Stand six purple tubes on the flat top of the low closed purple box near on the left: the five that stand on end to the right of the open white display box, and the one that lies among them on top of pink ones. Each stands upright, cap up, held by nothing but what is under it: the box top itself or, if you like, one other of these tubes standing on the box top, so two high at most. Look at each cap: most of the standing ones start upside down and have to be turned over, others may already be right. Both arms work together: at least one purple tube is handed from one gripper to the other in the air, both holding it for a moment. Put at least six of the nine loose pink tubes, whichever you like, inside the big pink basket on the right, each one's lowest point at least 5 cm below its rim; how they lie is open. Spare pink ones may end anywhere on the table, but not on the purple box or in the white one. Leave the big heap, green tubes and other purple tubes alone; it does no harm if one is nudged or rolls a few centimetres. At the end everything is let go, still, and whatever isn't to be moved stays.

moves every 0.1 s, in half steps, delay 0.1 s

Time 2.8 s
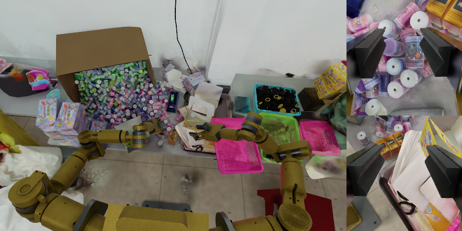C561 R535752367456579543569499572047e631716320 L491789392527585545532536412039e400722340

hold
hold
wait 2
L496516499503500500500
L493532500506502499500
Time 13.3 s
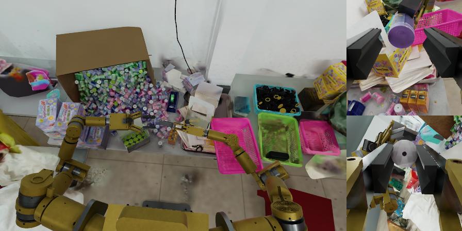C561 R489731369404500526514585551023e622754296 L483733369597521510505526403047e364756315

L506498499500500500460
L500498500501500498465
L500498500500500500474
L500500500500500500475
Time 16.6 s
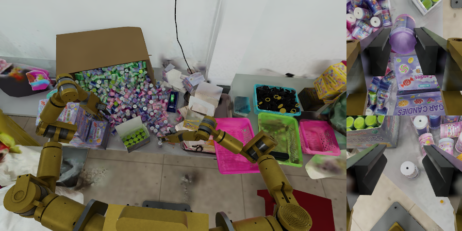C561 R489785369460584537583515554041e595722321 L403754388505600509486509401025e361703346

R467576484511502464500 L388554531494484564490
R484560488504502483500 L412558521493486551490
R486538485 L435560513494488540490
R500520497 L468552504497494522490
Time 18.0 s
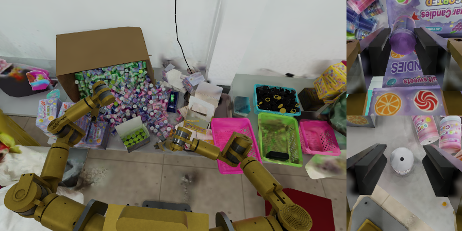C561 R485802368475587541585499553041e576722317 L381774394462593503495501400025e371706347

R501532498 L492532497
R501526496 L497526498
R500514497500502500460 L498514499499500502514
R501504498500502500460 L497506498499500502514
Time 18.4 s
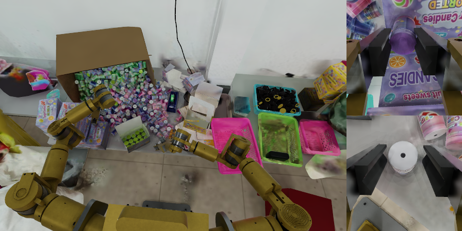C561 R485807368475588542585499552028e575724315 L380779394462592503494500400026e370709346

R500500500500500500472 L500502500500500500513
R500500500500500500474
R500500500500500500474
R500500500500500500474
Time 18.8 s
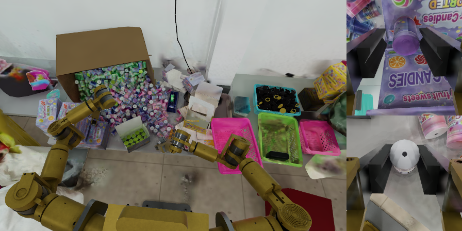C561 R485807368475588542585499552026e575724316 L380780394462592503494500400038e370709346

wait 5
R500486500 L501486498
R498472499 L504470498
R499446502499500504490 L513444492500500490500
R499426502497500508490 L522424483497500480500
R506400509489502534490 L532420461495498455510
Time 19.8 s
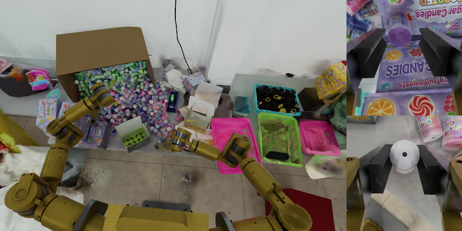C561 R485798367474588540585501553026e581723318 L381771391467594500494498400038e365706346

R509382511480502557490 L544422441494496429510
R533386523477506564490 L548434436494490422507
R534394521476508569490 L554448438495486423500
R535402520476512569490 L561464438498484423500
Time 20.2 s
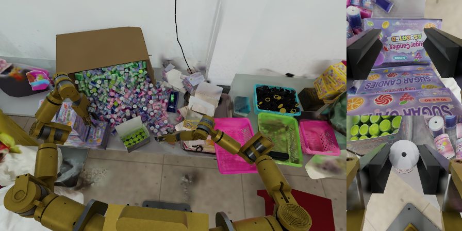C561 R484771367434571527573549548026e604727319 L395757377521598495497496400047e346708338

R535406517476512569490 L564476440503482423500
R530424514482510561490 L555490450503482436500
R526446511486512551490 L546502456504484449500
R515472503490508532490 L545508463507486456500e430564380
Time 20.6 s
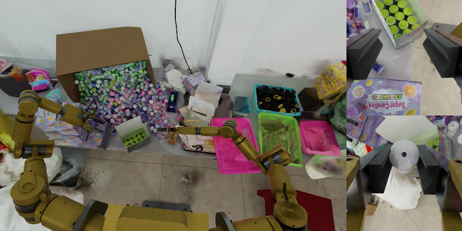C561 R488752370410537525544582536026e623740309 L410751368566575505508500400047e327724318

R509494501493504517490 L543514467508488461500e447560381
R503496502500502507490 L546518466509490463500
L555518468510490458500
L572522468515488452500
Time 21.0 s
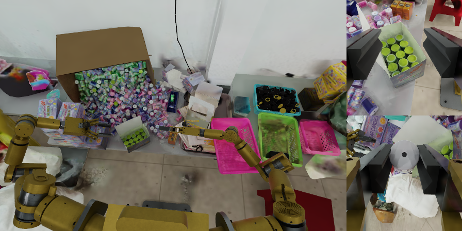C561 R489750369408530526538586533026e625745304 L421751363585550517516507401047e323741294

L587524466518488447500
L592524467518492447500
L589520477519492449500
L590514487517494455500
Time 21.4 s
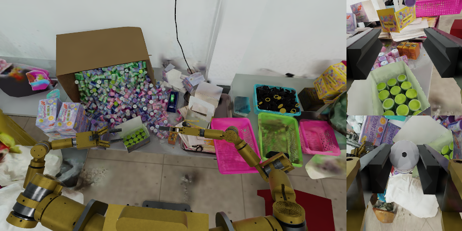C561 R489750369408530526538586533026e625745304 L439754359595512529526519405047e340762271

L593512492516496460500
L611506505510496473500
L630502513500498486500
L625486517502502494500
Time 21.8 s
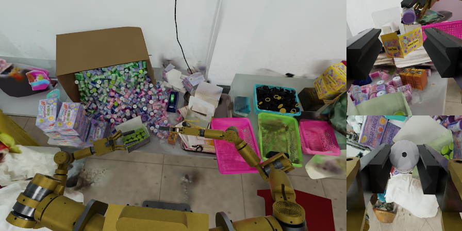C561 R489750369408530526538586533026e625745304 L460757360594491532533520408047e363772264

L609476526e578512538
L575478521e558506529
L550480513
L523492506
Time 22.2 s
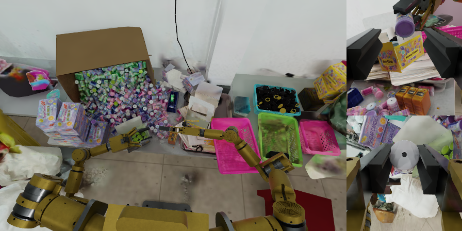C561 R489750369408530526538586533026e625745304 L476754365594490532533521408047e375774268

L506494502
L500498503
L502498501
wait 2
L514494500
L528490502
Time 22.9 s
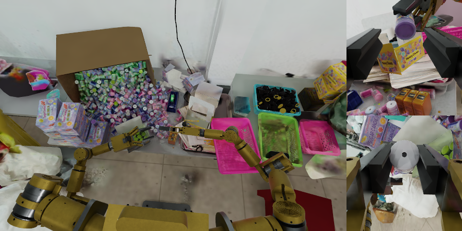C561 R489750369408530526538586533026e625745304 L478754365594490532533520408047e377774270

L543486506
L549488510
L540490509
L531492507
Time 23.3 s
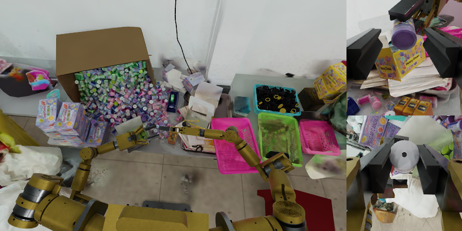C561 R489750369408530526538586533026e625745304 L487751367594490531533521408047e381774272

L517496504500500500460
L504498501500500500460e492500501
L500500500500500500465e490500500
L501502498500500500475
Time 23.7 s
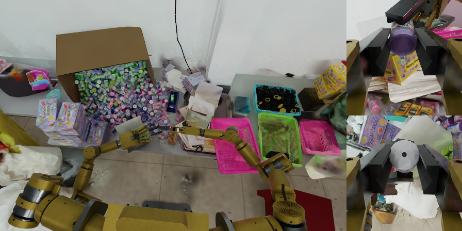C561 R489750370408530526538586533026e625745304 L489751368594490532533521408026e383774273

L500500500500500500475
L500500500500500500475
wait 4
R500502500500500500526
R500502500500500500526
R500500500500500500523
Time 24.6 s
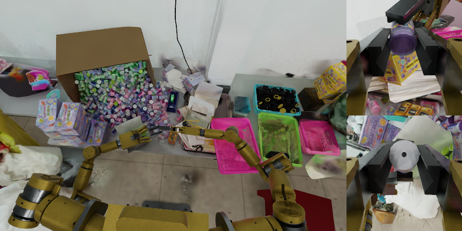C561 R489750370408530526538586533045e625745304 L489751368594490532533521408025e382774273

R500500500500500500506
hold
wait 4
R515496496 L486502495
R529490494 L473504490
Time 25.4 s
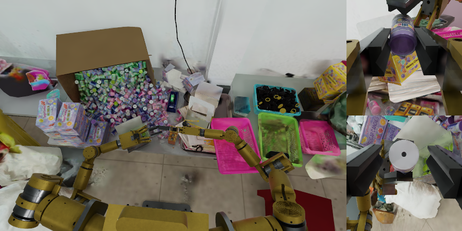C561 R490750369408530526538586534050e627744304 L489751367594490531533520408025e381773273

R547490492502502494500 L464502492495500507490
R559492490502502490500 L463498496492500511490
R539522508507502476490 L470484508491502516490
R512552525511504464490 L476474517488502521490
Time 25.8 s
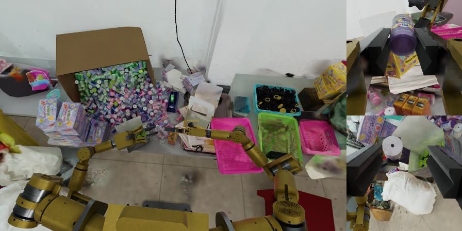C561 R500751369412538528546582534047e631740306 L481751366595499531531515406025e375772277

R477570533518502454492 L474460526490504525490
R455584537522500447500 L474456530489506526490
R435580537526498445500 L453450538487508535490
R426578539529496445500 L435446540486510541490
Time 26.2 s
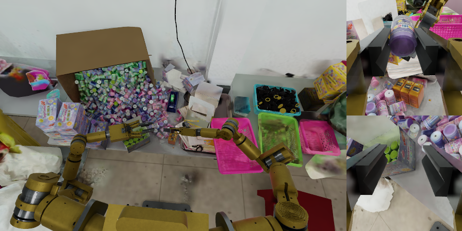C561 R495771378434564538574552542040e615733314 L475744371594523525524507403025e367764298

R417574542534496445500 L408448543488510548490
R414576545536496445500 L392458539490512552490
R428578530528496456500 L374470533492512556490
R444576514520496468500 L366480528493510559490
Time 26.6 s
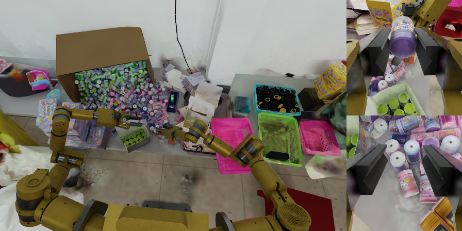C561 R481788388461574554586509550040e587728317 L454740374580559510511502401026e358738329

R469562503512498484500 L360492521496510561490
R487544494 L365498518498510558490
R499524494 L365512510500510559490
R501508498 L369522508502510560490
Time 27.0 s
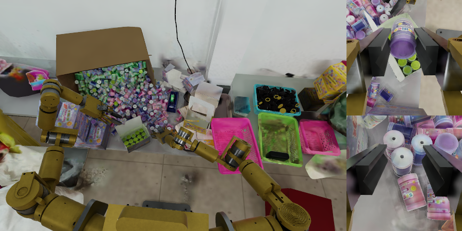C561 R478799389466574558586500551040e575728314 L425743376546589501502501400026e357714343

L372534508502508563490
L374540509503506566490
L378552510502506567490e513466506
L383560513502504570490e512478504
